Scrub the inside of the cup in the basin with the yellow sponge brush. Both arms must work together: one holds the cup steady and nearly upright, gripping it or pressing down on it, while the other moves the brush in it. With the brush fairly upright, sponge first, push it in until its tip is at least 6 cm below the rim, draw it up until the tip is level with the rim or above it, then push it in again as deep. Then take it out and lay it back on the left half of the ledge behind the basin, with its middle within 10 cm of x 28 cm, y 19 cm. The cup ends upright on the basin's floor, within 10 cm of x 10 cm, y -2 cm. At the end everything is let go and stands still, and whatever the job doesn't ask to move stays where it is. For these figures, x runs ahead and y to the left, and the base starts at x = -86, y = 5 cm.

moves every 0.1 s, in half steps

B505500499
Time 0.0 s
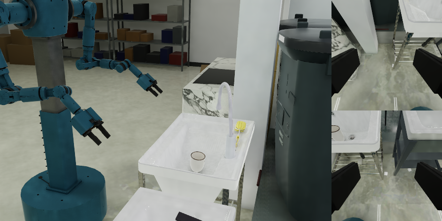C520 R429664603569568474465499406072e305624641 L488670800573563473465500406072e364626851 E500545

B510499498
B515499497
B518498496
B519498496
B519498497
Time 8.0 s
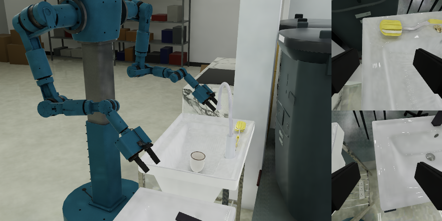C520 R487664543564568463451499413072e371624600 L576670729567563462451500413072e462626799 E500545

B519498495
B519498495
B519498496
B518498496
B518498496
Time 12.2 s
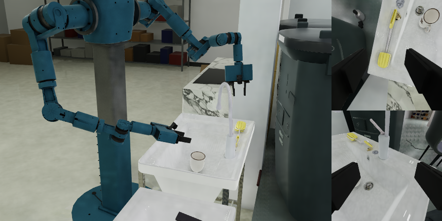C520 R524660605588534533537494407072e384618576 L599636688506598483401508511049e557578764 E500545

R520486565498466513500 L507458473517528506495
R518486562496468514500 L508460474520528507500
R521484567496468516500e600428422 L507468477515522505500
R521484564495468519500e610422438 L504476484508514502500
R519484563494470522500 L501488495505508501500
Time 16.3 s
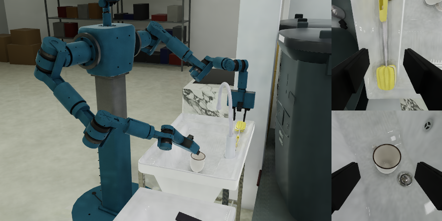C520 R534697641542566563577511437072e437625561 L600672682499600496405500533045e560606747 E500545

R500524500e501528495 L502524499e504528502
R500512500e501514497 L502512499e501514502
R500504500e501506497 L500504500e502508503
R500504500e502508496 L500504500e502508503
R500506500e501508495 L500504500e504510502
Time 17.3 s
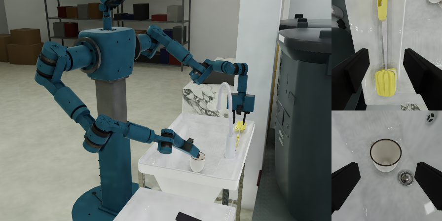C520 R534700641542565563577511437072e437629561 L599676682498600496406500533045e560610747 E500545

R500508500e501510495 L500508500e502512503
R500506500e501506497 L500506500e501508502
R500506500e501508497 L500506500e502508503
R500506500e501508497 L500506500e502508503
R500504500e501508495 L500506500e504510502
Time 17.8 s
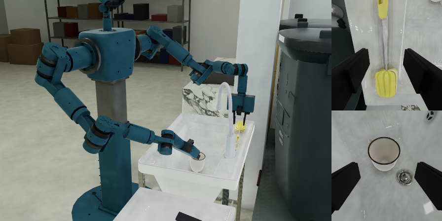C520 R534701640542566562577510437072e437630561 L600676683499600497405500533045e560611747 E500545

R500504500e501508495 L500506500e504510502
R500506500e503510494 L500506500e505510504
R500504500e502508492 Le505510504
Re502508492 Le505508504
Re502508492 Le506508503
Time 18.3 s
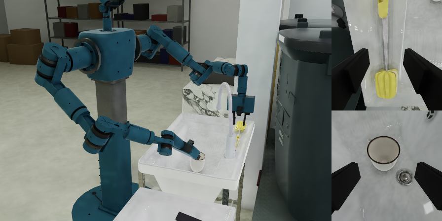C520 R534702640542566562577510437072e437630561 L600677683499600497405500532045e560612747 E500545

Re504506491 Le506508503
Re504506491 Le508508505
Re502508492
Re502508492
Re504506491
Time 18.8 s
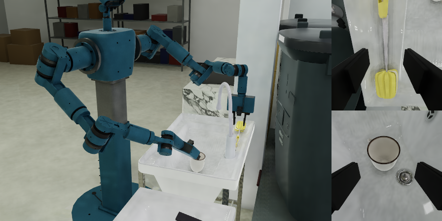C520 R534702640542566562577510437072e437631561 L600677683499600497405500532045e560612747 E500545

Re504506491
Re504506491
Re503508489
R492520507500506504500 L499518494500498500494
R484540516501510506500 L497536488500496500494
R498550532502506503500 L494550482500494500491
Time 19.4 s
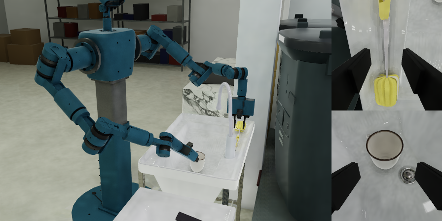C520 R533708643543566561574513434072e437633563 L600682681499600496405500530039e559613745 E500545

R516554544 L495560480500494500492
R519538540 L495550487500496500492
R518522531 L497536495500498500495
R514514524 L498526497500500500494
R512512516 L497522499500500500495
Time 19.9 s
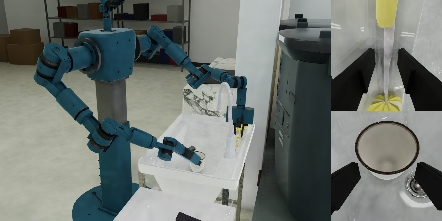C520 R537715650544566561573513433072e439638576 L599692678499600496404501528029e556617742 E500545

R506506510501502502486 L498512501500500500471
R502500503501502502486 L500504500500500500473
R500500500500500500490 L500502500500500500485
R500502500500500500490 L500500500500500500493
R500502500500500500490 L500500500500500500493
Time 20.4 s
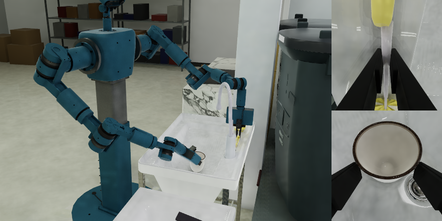C520 R538716651544566561573514433069e440639578 L599694678499600496404501527008e556618743 E500545

L500502500500500500493
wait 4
L494488506
L490474511498500501493
L474464527492500502493
L456460544488500503493
L441466554483500503493
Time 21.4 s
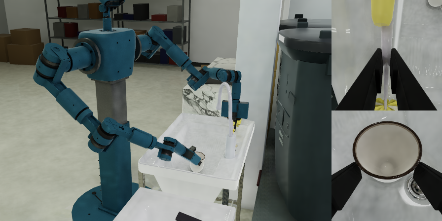C520 R538716651544566561572514432069e439639578 L593686682498600491404501529008e558622753 E500545

L431466555480500505493
L428472543476500507493
L431478529476500507493
L435484513476500510493
L439486499473500509493
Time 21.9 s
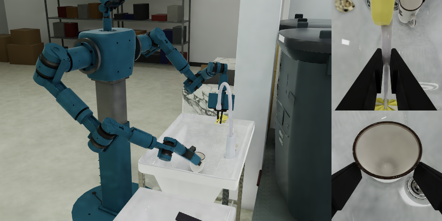C520 R538716651544566561572514432069e439639578 L572678690490594466404501529008e552636778 E500545

L442490485471500510493
L445494475469500511493
L453494465468500512493
L458496460468498512493
L465498465468496512493
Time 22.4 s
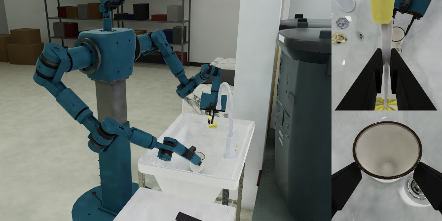C520 R538716651544566561572514432069e439639578 L559675682482577439404499528008e540648787 E500545

L466498467468496512493
L470496474468494512493
L470494481468492512493
L472492484469490511493
L472490484468492510493
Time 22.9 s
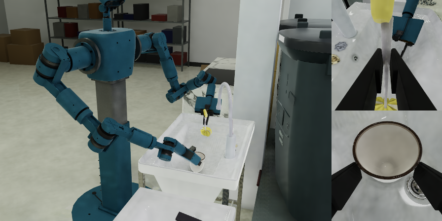C520 R538716651544566561572514432069e439639578 L552672675480552417402497522008e523660792 E500545

L474490483468492510493
L475488482469490511493
L476488472467490511493
L478488464466490509493
L483488452468490510493
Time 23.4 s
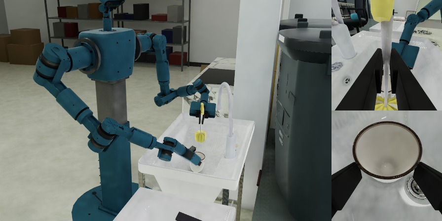C520 R538716651544566561572514432069e439639578 L545668666485521403401496515008e504668790 E500545

L485488439468490510493
L490492432471492506493
L494498427474494506493
L497502444480494505493
L499508463486496504493
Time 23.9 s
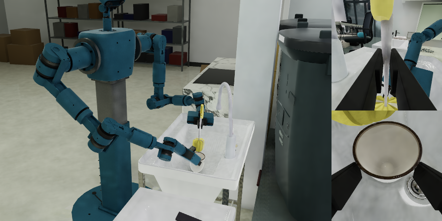C520 R538716651544566561572514432069e439639578 L543667651491498400401494510008e494672776 E500545

L499506482494500501493
L500500496
hold
hold
hold
L503514501
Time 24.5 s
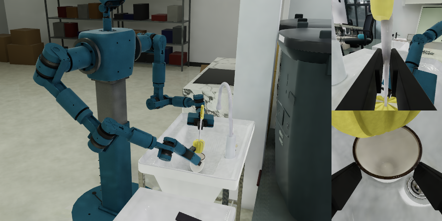C520 R538716651544566561572514432069e439639578 L543667648491495401401493509008e493672773 E500545

L504526500503500501493
L503536498507500500493
L502540499507500500493
L497548499507500500493
L496554498509500499493
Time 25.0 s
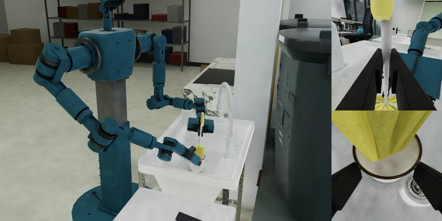C520 R538716651544566561572514432069e439639578 L544677648491500400401493509008e494672773 E500545

L496560498509500499493
L495564499511500498493
L496550498509500499493
L497536499504502500493
L500518500
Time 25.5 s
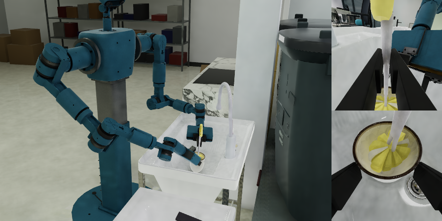C520 R538716651544566561572514432069e439639578 L543692648490509401401493509008e494672772 E500545

L500504500
L500486500
L503470501496500500493
L504448502491498501493
L505432501489498502493
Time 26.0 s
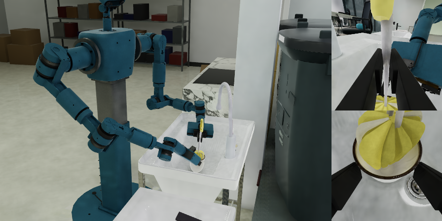C520 R538716651544566561572514432069e439639578 L544682648491504401401493509008e494672772 E500545

L504428502487500501493
L504430502488500500493
L504444502491500501493
L504462502493500500493
L503482501
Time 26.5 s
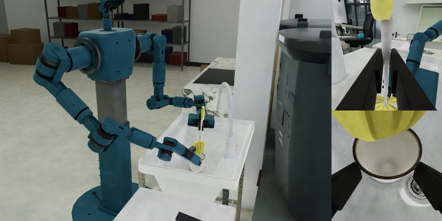C520 R538716651544566561572514432069e439639578 L544668649491495401401493509008e494672772 E500545

hold
L497518499503500501493
L497534499505500501493
L496552498509500499493
L496568498511500498493
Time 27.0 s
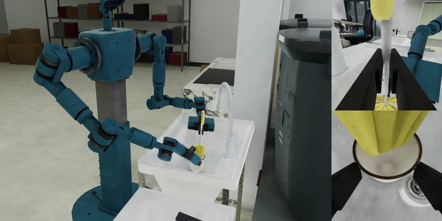C520 R538716651544566561572514432069e439639578 L544676648491500400401493509008e494672772 E500545

L495572499512500500493
L493570497512500500493
L496556498509502499493
L497542499506502499493
L497522499
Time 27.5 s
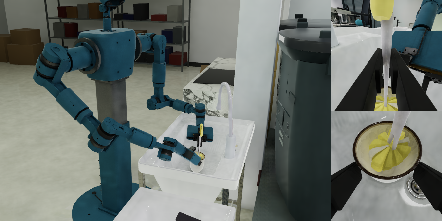C520 R538716651544566561572514432069e439639578 L543691648490508401401493509008e494672772 E500545

L500506500
hold
hold
L501480502497500499493
L503460501494498501493
L505430501489498502493
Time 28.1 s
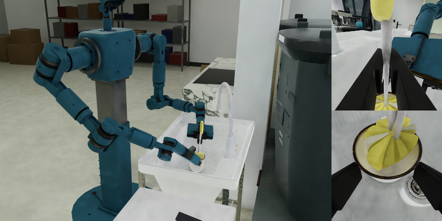C520 R538716651544566561572514432069e439639578 L543685648491505401401493509008e494672772 E500545

L507406503484500500493
L505418504487500501493
L504438502489498502493
L503460505496500500493
L502478511
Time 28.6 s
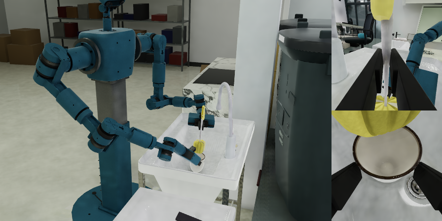C520 R538716651544566561572514432069e439639578 L545668649491496400401492509008e493672772 E500545

L501488532511502498493
L501496553519504496493
R500500500500500500514 L503504568526508494493
L507510575533508492493
L515514563534508491493
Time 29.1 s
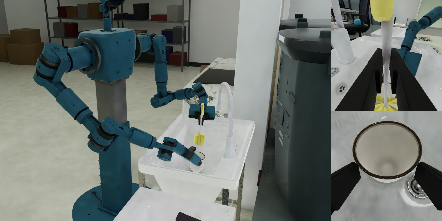C520 R538716651544566561572514432072e439639577 L546668665486519403401494513008e502670787 E500545

L516516554533510492493
R490494487 L520514542533510489493
R480488475 L523516531534510491493
R474470464 L527514521533510490493
R472454456 L529512518533510490493
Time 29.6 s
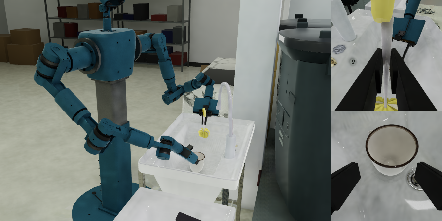C520 R533711647543566562573515433072e437636568 L551672675480551416402496521008e521661792 E500545

R473444451 L529510518533510490493
R473438451 L531508517532510488493
R477446458 L532506523534508487493
R482460466 L533504529534506487493
R492480479e485498483 L537504536532504488493
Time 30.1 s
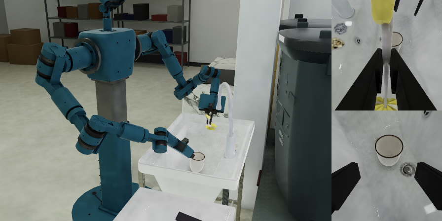C520 R527697636544566561573514433072e432626552 L559675682481577439404498528008e539649786 E500545

R499496494e489514502 L541504541532502488493
L547506540534502487493
L555506537534500487493
L560508523531500489493
L563512512529500490493
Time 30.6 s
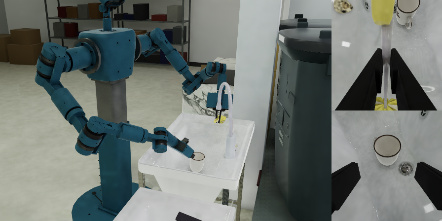C520 R527697636544566561573514433072e431628552 L573679692491594468404500528008e551636778 E500545

L566516494527500491493
Re492516507 L569520480525500492493
Re492518507 L575528463524500493493
L579534449524500493493
L563532449518500494493
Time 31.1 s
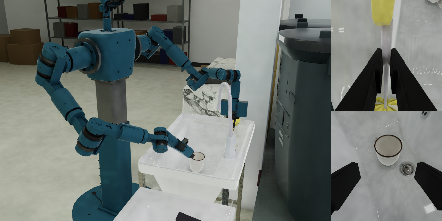C520 R527698636543566561573515433072e430629553 L593687685498600491404500528008e557623756 E500545

L550532450512500497493
L531528466508500498493
L516520479
Re492516507 L507518489
Re492516507 L502516496
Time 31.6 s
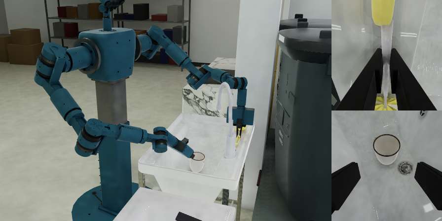C520 R527697635544566561572514432072e429630553 L600693677499600495404501528008e556617741 E500545

L501508497
hold
hold
hold
hold
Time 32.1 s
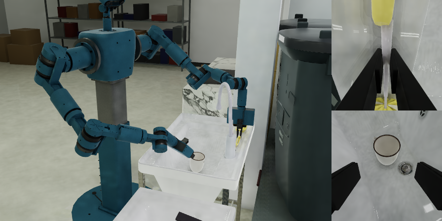C520 R527697635544566561572514432072e429631554 L600693677500600495404501528008e556617741 E500545

hold
hold
L501502502503500501525
L500500500503500501525
L499498498500500500516
